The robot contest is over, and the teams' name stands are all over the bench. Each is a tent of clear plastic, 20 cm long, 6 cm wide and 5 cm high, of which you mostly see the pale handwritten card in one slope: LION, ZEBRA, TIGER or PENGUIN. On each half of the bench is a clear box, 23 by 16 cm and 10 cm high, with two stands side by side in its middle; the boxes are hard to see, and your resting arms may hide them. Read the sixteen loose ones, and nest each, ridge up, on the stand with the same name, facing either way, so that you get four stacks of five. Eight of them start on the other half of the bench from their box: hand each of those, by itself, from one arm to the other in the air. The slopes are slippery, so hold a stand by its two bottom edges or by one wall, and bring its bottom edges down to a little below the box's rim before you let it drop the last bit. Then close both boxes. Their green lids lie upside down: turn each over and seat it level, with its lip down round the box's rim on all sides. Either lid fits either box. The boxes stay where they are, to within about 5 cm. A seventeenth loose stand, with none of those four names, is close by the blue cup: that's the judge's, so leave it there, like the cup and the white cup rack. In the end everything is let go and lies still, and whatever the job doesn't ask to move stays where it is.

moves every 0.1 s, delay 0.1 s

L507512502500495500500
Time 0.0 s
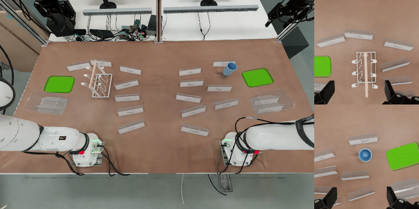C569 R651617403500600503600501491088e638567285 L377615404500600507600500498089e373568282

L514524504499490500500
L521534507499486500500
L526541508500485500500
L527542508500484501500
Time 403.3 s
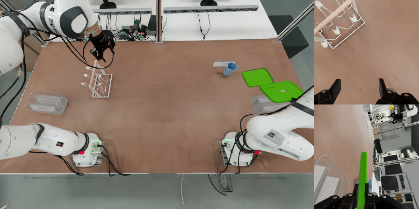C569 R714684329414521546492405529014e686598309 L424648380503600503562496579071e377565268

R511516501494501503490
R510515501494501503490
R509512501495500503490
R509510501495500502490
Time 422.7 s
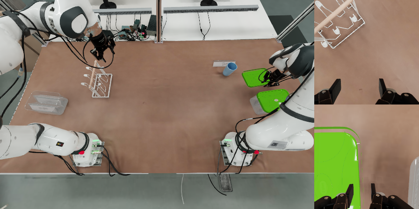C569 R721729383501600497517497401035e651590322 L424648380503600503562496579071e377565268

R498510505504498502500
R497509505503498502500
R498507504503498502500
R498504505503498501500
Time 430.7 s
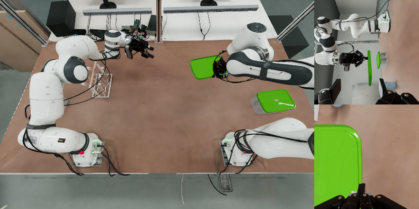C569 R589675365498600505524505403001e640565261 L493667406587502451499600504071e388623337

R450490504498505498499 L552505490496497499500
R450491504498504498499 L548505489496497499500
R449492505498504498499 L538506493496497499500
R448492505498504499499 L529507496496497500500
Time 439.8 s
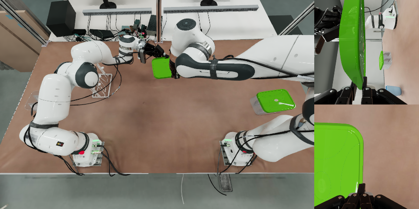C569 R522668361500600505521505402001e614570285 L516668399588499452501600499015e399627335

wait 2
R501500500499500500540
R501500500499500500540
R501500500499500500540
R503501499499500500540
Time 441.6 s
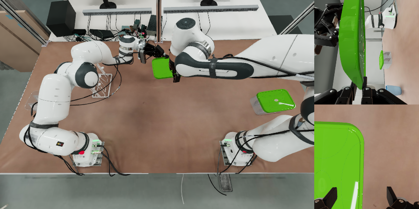C569 R521668361500600504521504402088e614570285 L516669399588499452501600500015e399627335

hold
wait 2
R501488499
R501476499
R505465501 L488500509501500499490
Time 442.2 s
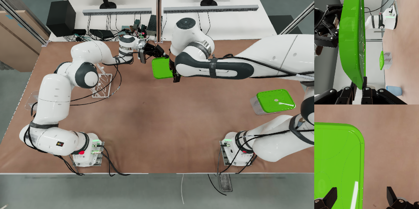C569 R522668360500600504520504402088e614570285 L516668399587499451501600500015e399627335

R507457503 L475499516502499499490
R508456505 L466499523503499499490
R516464508 L460495526506498497490
R522472511 L460492526509497496490
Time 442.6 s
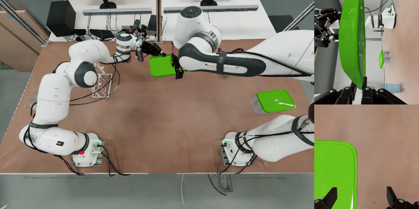C569 R524657361500600504520504402088e617569282 L510667403588499452502600501015e397627336

R527479514 L462491525511496495490
R532486515 L463490522513496495490
R534492514 L462490520514496495490
R535496512 L462490518514496495490
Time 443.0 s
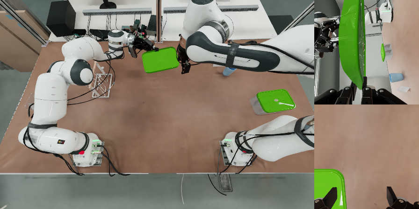C569 R533651365500600504520504402088e621568280 L497664412590499457507599512015e391626338

R537498511 L460493516514496496490
R538498510 L458497514514496496490
R537497510 L457500511514496496490
R537497510 L456502509514496497490
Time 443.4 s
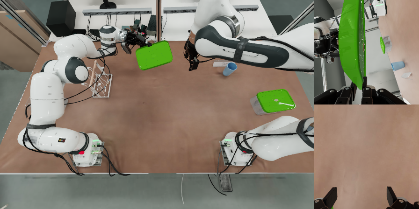C569 R544650370500600503520503402088e624567278 L485660419592500461511596527015e385624338

R537497510 L455504508514495497490
R536497510 L456504507514496497490
R536497511 L456504507514496498490
R536497511 L456504507514496498490
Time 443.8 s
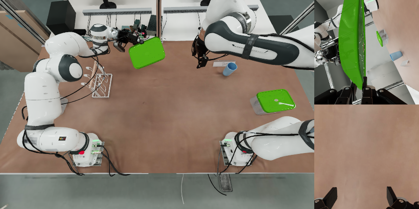C569 R555650374500600503520503402088e627566276 L471660425594501466514590541015e379621338

R535498511 L456505507514496498490
R532498510 L456505507514496498490
R528498509 L456505507514496499490
R525498509 L457505507514496499490
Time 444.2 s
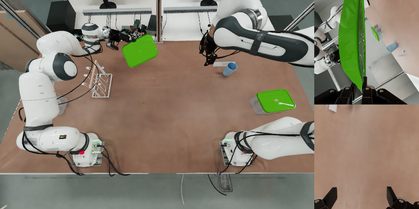C569 R566649377500600503519503402088e630565274 L457660429596502472514583554015e373619338

R520498507 L457504507515497499490
R516498506 L456504507515497499490
R513498505 L457505507515497499490
R508498504 L456505508515497499490
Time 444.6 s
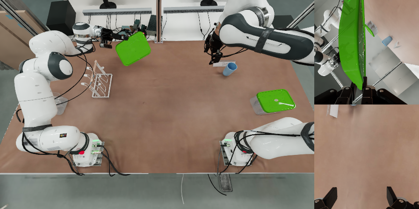C569 R573649379500600503519503402088e632565274 L443660434597503477513573567015e367619337

R504498502 L456504509515497500490
R501498501 L457504510515497500490
R500498501 L457504510515497500490
R500498501 L456504509516497500490
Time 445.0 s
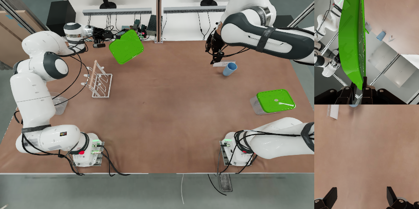C569 R574649380500600503519503402088e632565273 L429660437598504483511563577015e361619337

R500498501 L456505509516497500490
R500498501 L455506507516497501490
L455506506516497501490
L456506506516498501490
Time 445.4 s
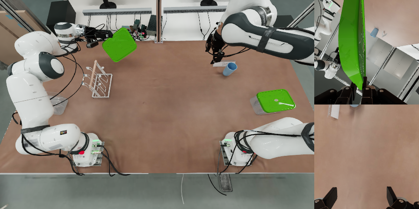C569 R574648380500600503520503402088e632565273 L415660440599506489507550586015e356619336

L455506504516498501490
L455506503516498501490
L455507502516497501490
L454508500516497501490
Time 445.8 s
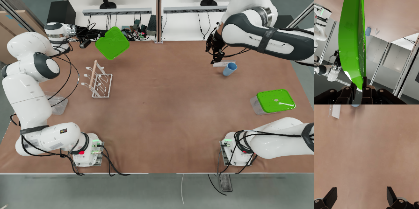C569 R574648380499600504521504402088e633565272 L400659442600507494503536593015e350619334

L454508498516497501490
L455507497516498502490
L455507495516498502490
L455506493516498503490
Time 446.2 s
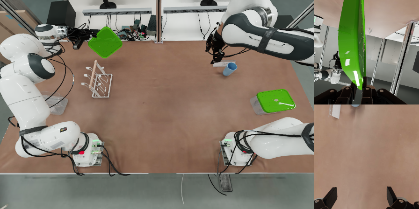C569 R574648380499600504521504402088e633565272 L386660442600508500498520598015e345619332

L456506492516498503490
L456505490516498503490
L456504488516498504490
L457504487516497504490
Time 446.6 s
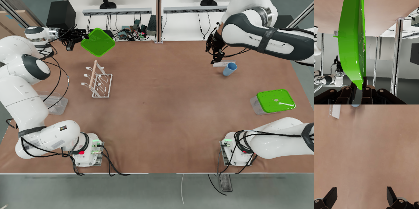C569 R574648380499600504520504402088e633565272 L371660440599509505494504600015e339619330

L457504485515497504490
L458504482515497504490
L459504480514498504490
L460504477514498504490
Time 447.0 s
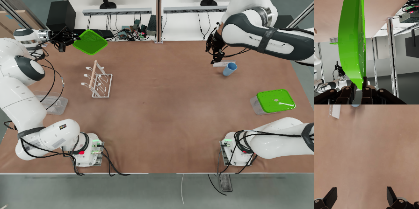C569 R574648380499600504520504402088e633565272 L357660437599510511490488599015e334618327

L461504476514498504490
L462504476514498504490
L463504474514497505490
L463504473514497505490e486482480
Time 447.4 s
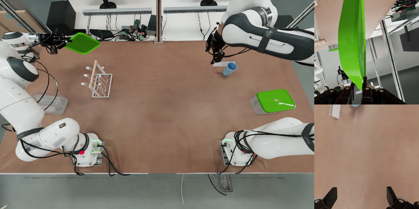C569 R574648380499600504520504402088e633565272 L343660431598512516488473595015e329616323

L464504472514498505490e486482480
L465503470514498505490
L467502470514498504490
L469502470514498504490
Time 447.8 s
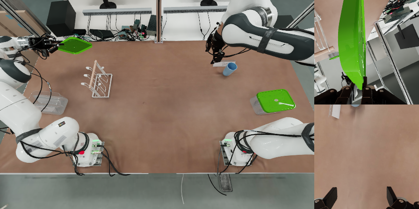C569 R574648380499600504521504402088e633565272 L329661424597514521486459590015e325613318

L470502468514498505490
L470503467514498506490
L471503466514498506490
L471503464514498506490
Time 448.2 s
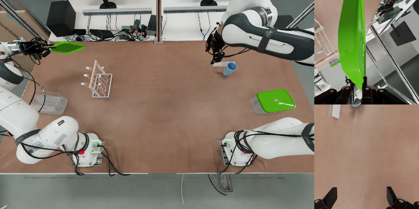C569 R574648380499600504521504402088e633565272 L318661416595515527485445582015e321610313

L472503462514498506490
L473504462514498506490
L475503460514498507490
L476503459514498507490
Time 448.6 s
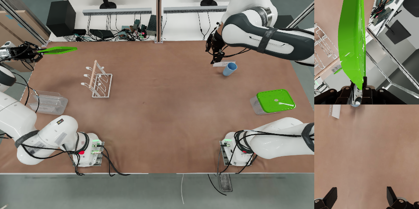C569 R574648380499600504521504402088e633565272 L307661406593516532486433573015e318607307

L478503459514498507490
L480503457513498508490
L481503456513498508490
L483503456513498508490
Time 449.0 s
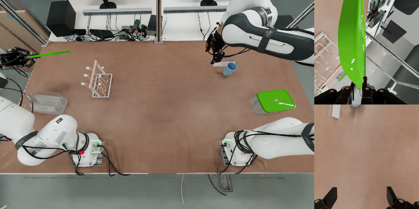C569 R574648380499600504521504402088e633565272 L297661395591517537489422562015e317603301

L484502455513498508490
L486502454513498508490
L487502454513498508490
L489503453513498508490
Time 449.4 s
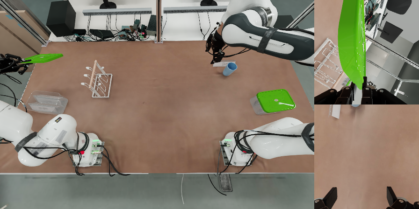C569 R574648380499600504521504402088e633565272 L289661382589519543494414550015e316599295

L490503453512499508490
L492503456511499508490
L497502467508500506490
L500503472505500504490
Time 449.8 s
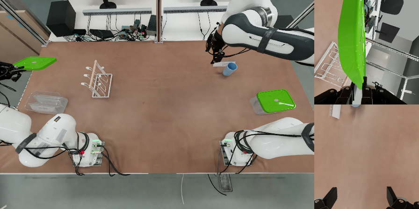C569 R574648380499600504521504402088e633565272 L283661369586519547499408539015e316595289

L503504475503501503490
L503505477502501503490
L503505478502501502490
L503504481
